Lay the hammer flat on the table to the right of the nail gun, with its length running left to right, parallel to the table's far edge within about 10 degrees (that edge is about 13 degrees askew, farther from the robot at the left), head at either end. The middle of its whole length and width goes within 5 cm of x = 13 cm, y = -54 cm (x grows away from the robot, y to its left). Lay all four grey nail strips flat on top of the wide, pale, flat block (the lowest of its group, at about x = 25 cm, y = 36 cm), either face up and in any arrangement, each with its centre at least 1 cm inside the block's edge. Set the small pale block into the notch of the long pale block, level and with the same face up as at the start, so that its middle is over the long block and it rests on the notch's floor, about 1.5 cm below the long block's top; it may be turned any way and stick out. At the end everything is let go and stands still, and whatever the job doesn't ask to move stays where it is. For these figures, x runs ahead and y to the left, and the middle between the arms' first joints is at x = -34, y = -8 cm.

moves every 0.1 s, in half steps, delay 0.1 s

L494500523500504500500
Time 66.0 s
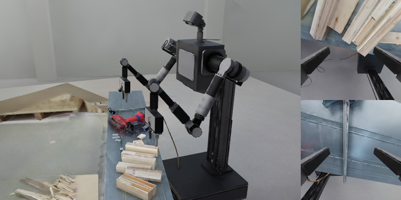C520 R448700786498600498465501594082e504687819 L504684586499600500464500593082e560675603

R497496496 L488498545500510500500
R497496496 L479498581500522500500
L473498607500532500500
L470502624502542500495
L469506626502548500495
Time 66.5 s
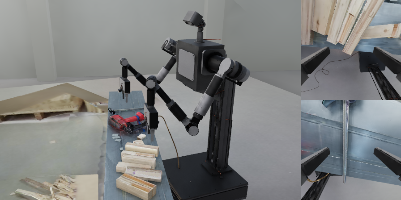C520 R448700786499600498465501594082e504687819 L498684608500600499486501599080e557676611

L469514626500552500494
L469522626500554500500
L470530624500552500495
L471534619500548500500
L473538619500542500500e481490516
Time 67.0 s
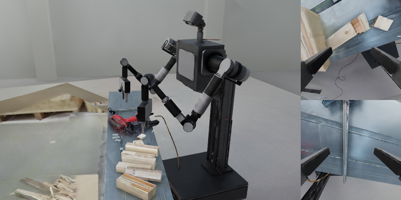C520 R448700786499600498465501594082e504687819 L491690637500600499529501596073e554676620

L471538619500538500500e476484515
L475550596498524500500
L480558579500510500500
L490556545
L495548519e505502481
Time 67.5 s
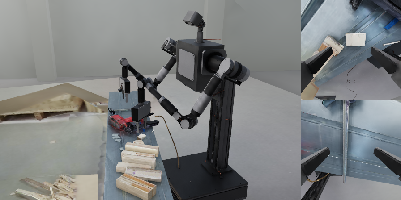C520 R448700786499600498465501594082e504687819 L485704663500600500551500586072e551675625

L497524505e498496476
L499504496
L496494499
L496496501
L496496501
L496494499
L498496498
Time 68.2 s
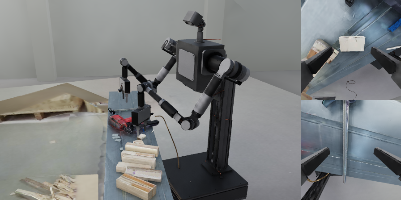C520 R448700786499600498465501594082e504687819 L485710664501600500551500586072e552676623

hold
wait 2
L497520507498498500500
L494542513
L498544509
L500538502
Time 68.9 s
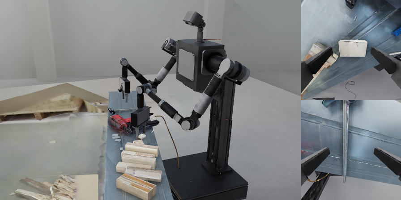C520 R448700786499600498465501594082e504687819 L484714665500600499550501587072e553676624

L502520500500500500475e502500487
L502506500500500498475e498496488
L502502498500500498491
L500500500500500500492
L500500500500500500493
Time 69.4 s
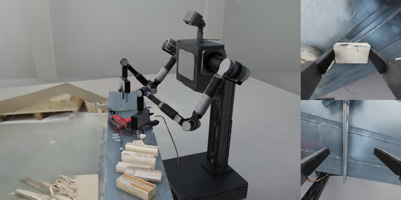C520 R448700786499600498465501594082e504687819 L484718666500600499550501587054e554677623

L500500500500500500493
hold
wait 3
L500480500
L500462500
L498448498500484502490
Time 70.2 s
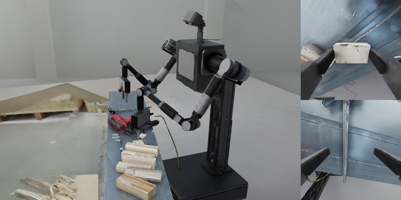C520 R448700786499600498465501594082e504687819 L485715666501600498550501586054e553676623

L498438498500468502490
L495452497500456500490
L495470493500448500490e489492504
L498482488502448502490e495494493
L497484482500450502490
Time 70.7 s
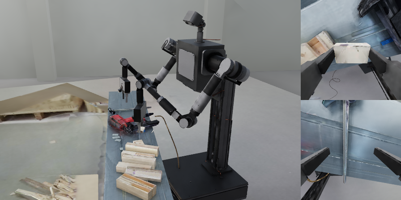C520 R448700786499600498465501594082e504687819 L484704664500600499511501599054e550674627

L497488482500448500490
L495492485500444500490
L496496480500434500490e502500500
L496498478502426500490e501500496
L494498471500420500490
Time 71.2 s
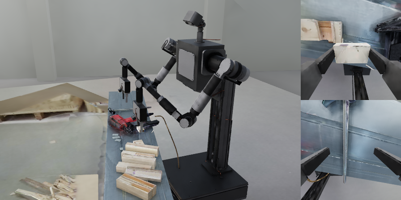C520 R448700786499600498465501594082e504687819 L483702658501600499453501588054e551675631

L495498472500414500490
L495500474502412500490
L495500472502414500490e503502504
L495498472502416500490e500500492
L494498467498420500490
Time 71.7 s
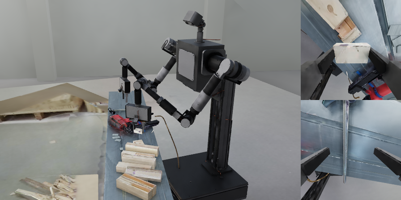C520 R448700786499600498465501594082e504687819 L481702650501600500403501525054e553676635

L495502474500436500490
L496504480502450500490e502502489
L497510486500458500490e501502475
L497514482498462500490
L500526490500474500490
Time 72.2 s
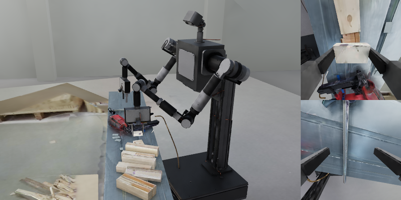C520 R448700786499600498465501594082e504687819 L480703645501600499403501476054e553677633

L502536498500486500490e513510471
L502524500e508506468
L501508494
hold
hold
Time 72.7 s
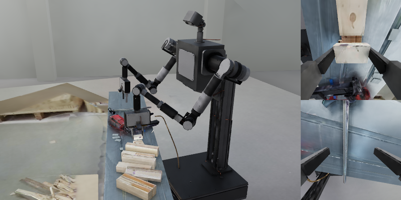C520 R448700786499600498465501594082e504687819 L481708644501600500405501470054e555678630

L501504496
L504510491
L503516493e508504466
L502518498502500502490e507502460
L501518496
L502518498
L502516500
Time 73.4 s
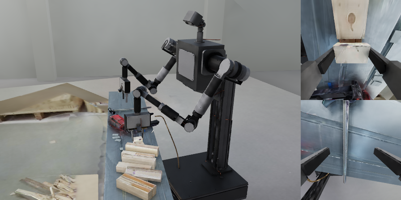C520 R448700786499600498465501594082e504687819 L480711643500600501405500470054e557679625

L500512500e499496472
L500508500e496494468
L501506494
hold
hold
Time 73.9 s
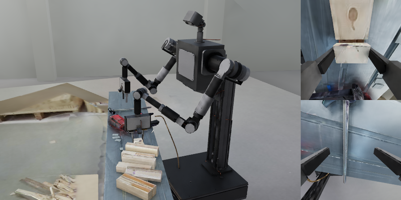C520 R448700786499600498465501594082e504687819 L481714644500600501405500470054e557679621

hold
hold
L500500500500500498514
L500500500500500498513
hold
hold
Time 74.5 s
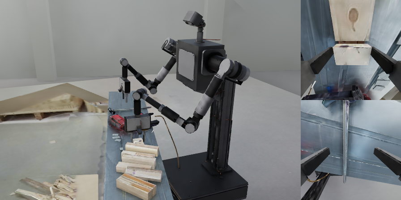C520 R448700786499600498465501594082e504687819 L481714643501600501405501470067e557679621

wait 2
L500486500
L500474500
L491452496
L484432493
L451448479498504502488e450454471
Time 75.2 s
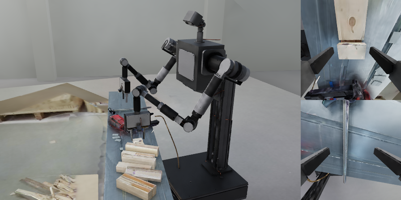C520 R448700786499600498465501594082e504687819 L480705642502600500405502470067e552674620

L424474465498506502488e443442458
L409490448498508500475
L400496445498510500478
L427522459498506498492
L454544474500504498500
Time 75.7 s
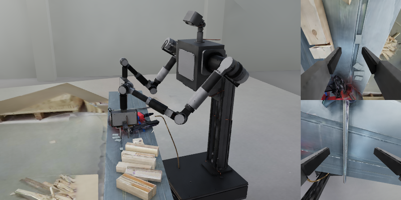C520 R448700786499600498465501594082e504687819 L458704632500600499403500477036e540662614

L482552489
L495548497
L500528500e506502489
L502508500e502498487
L502502498
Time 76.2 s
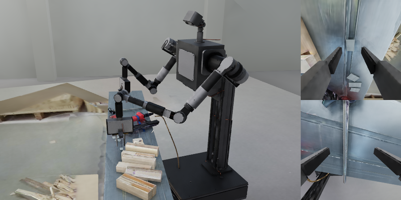C520 R448700786499600498465501594082e504687819 L456714631502600500402502478036e539660612

hold
hold
L502508498500502500500
L503514495500504502500
L506518497
L504520499498504500500
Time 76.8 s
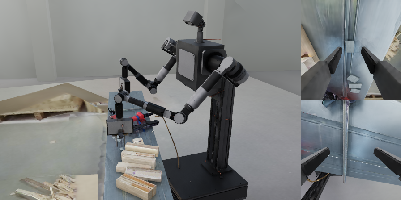C520 R448700786499600498465501594082e504687819 L456716630501600500402501480036e540661611

L502518500
L502514500e502498487
L502510500e499496486
L501506496
L500504498
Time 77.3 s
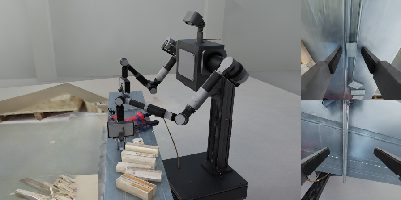C520 R448700786499600498465501594082e504687819 L457719630501600500402501482036e541662610

L500506500
L500506500
L500506500
L500504500
L500504500
L500500500
L500500500
L500500500
L502498500
L502498500
hold
L502500500500500500473
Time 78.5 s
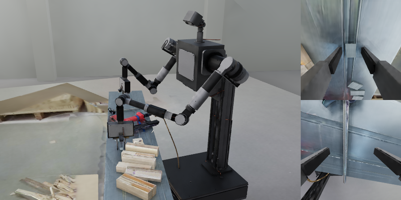C520 R448700786499600498465501594082e504687819 L456719630500600500402500482035e541662609

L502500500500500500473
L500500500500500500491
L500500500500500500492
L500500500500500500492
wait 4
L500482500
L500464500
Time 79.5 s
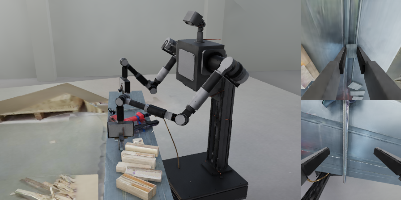C520 R448700786499600498465501594082e504687819 L457719630501600499402501482017e541661608

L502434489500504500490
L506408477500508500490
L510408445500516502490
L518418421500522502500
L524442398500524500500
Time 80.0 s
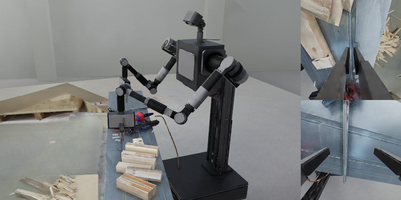C520 R448700786499600498465501594082e504687819 L460699620501600499400501493005e540657602

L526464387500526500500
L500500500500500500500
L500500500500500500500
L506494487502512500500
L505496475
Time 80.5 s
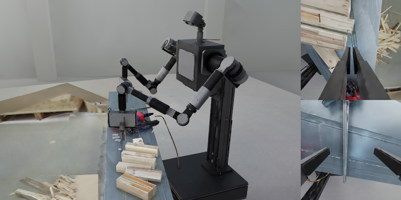C520 R448700786499600498465501594082e504687819 L463695607502600500400502503004e542654594

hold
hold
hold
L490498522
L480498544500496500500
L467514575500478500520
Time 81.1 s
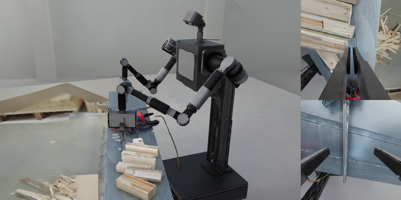C520 R448700786499600498465501594082e504687819 L461694613501600500400501502004e541654596

L457532596500464500520
L468564579500462500516
L481588550500464500511
L496580523502480498500
L501562508502494498500
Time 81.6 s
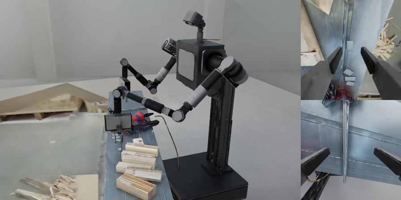C520 R448700786499600498465501594082e504687819 L454708628501600500404501473034e537656609

L502532500
L502510500
hold
hold
L500506502498502502500
L501514504498504502500
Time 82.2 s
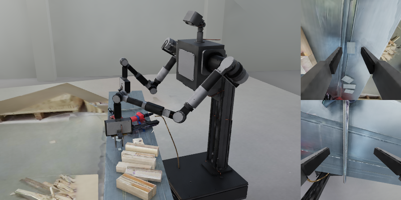C520 R448700786499600498465501594082e504687819 L454714628501600500404501471034e538658610

L503518504
L503518504500504500500
L500518502
L500518502
L500512500e498494490
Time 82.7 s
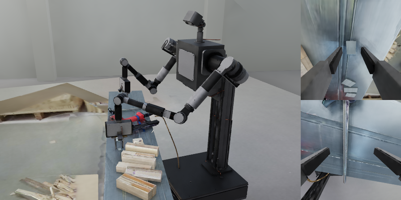C520 R448700786499600498465501594082e504687819 L454718630500600500403500474034e539660610

L500510500e498494488
L501506496500500498474
L500502498500498500474
L500500498500498500491
L502500500500500500492
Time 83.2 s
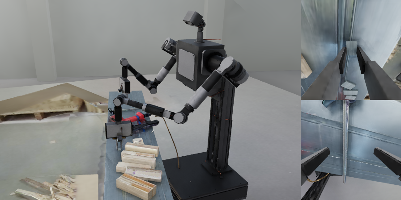C520 R448700786499600498465501594082e504687819 L454719630500600500403500474017e539659609

L500500500500500500492
L500502500500500500492
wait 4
L500482500
L502464500
L504432487500504500490
L506408477500510500490
L512406447500520502490
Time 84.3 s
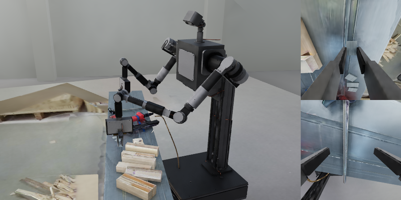C520 R448700786499600498465501594082e504687819 L455708627501600500403501478017e539656605

L521414425500526502490
L528440401498528500490
L535462392500532500490
L539480383500530500490
L537488381498530500490
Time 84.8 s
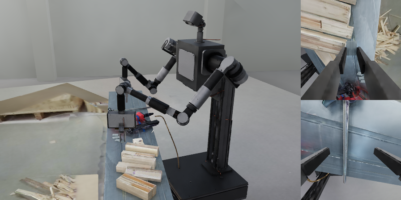C520 R448700786499600498465501594082e504687819 L462694606501600500400501504017e543652590

L539498383498524500490e544500441
L539502383500516500490e545502449
L533524406500506500490
L527542426
L517548460
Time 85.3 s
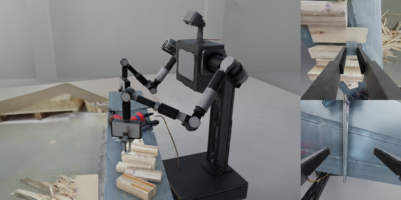C520 R448700786499600498465501594082e504687819 L471695578500600499402500520017e554651575

L509544482
L503526495
L502508500
hold
hold
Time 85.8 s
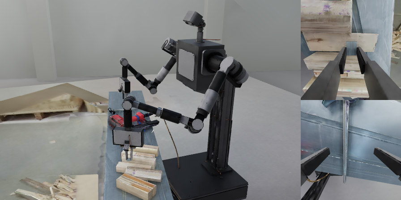C520 R448700786499600498465501594082e504687819 L473703575501600500402501519017e557654574

L504512499502504500490
L506526501502506498490
L506532501
L504532499
L504524499
L502516500
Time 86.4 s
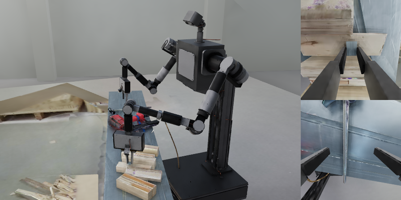C520 R448700786499600498465501594082e504687819 L473709575502600500402501522017e559655574

L500508500
hold
hold
hold
L500500500500500500514
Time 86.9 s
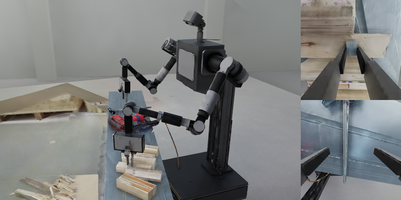C520 R448700786499600498465501594082e504687819 L474710574502600500402502522017e559656574

L500500500500500500511
hold
hold
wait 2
L500484500
L500470500
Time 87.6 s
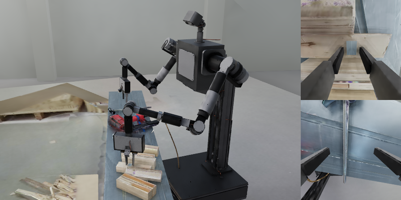C520 R448700786499600498465501594082e504687819 L474710574502600500402502522028e559656574

L497440507
L494414513
L479424549500502502500
L470446581500504502500
L464474611500508502508
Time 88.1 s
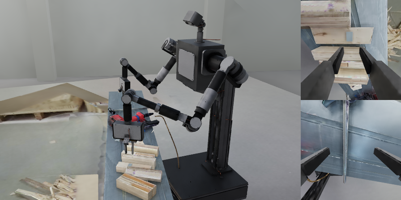C520 R448700786499600498465501594082e504687819 L471694584502600500403502523028e552652578

L458492624500510502508e449512577
L458502632500510500509e449512585
L458506634500510500507
L459506632500512502508
L459508632500512502507
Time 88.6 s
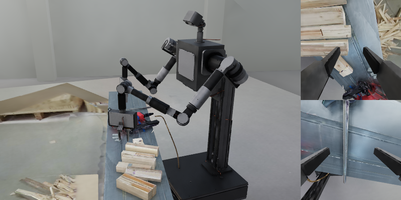C520 R448700786499600498465501594082e504687819 L462694613501600500405501531044e541652594

L459514630500510500507
L459516630500510500505
L463520627500510500500
L464522623500508500500
L474546588
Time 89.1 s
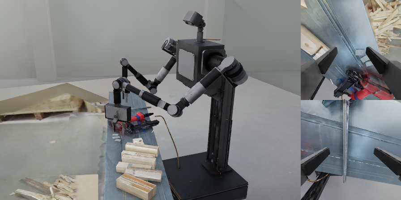C520 R448700786499600498465501594082e504687819 L451699646501600500408501539053e531649614

L484572556
L494570523
L503558506
L502530502e500498488
L502510500e497492486
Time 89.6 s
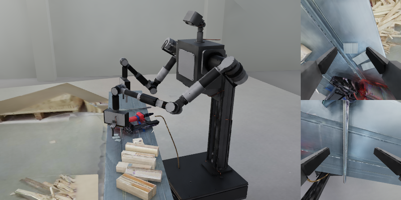C520 R448700786499600498465501594082e504687819 L448713657501600500408501540053e529650623

L499498494
hold
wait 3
L498508498
L497516496500498500500
L498518498
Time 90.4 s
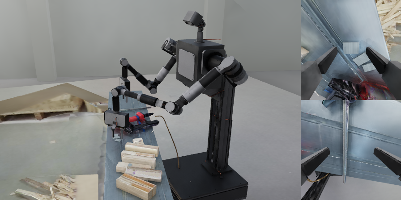C520 R448700786499600498465501594082e504687819 L447715657501600500408501540053e529649622

L500518498
L500518498e496494491
L500518498e496492489
L501514496
L500508498
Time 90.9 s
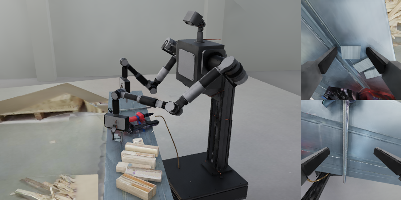C520 R448700786499600498465501594082e504687819 L447719657501600500408501540053e529649621

L500504500500498500472
L500500500500498500472
L502502500500500500490
L500502500500500500492
L500502500500500500492
